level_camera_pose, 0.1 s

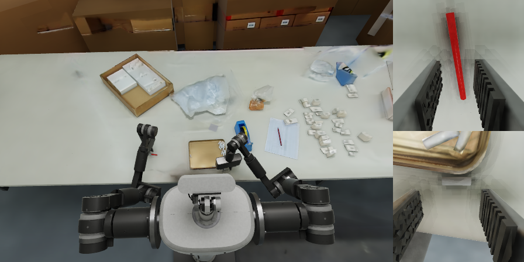R 157 1281 543, -1 100 0, 98 1 22, 44. L -329 1285 666, 0 100 0, 28 0 96, 24. Camera 1320, -2 84 54, 100 2 0
R539820386499600500598501522044 L418821416500600500528500596024

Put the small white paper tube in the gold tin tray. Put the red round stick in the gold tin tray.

R539821386499600499598501522043 L417822416500600500525500597023
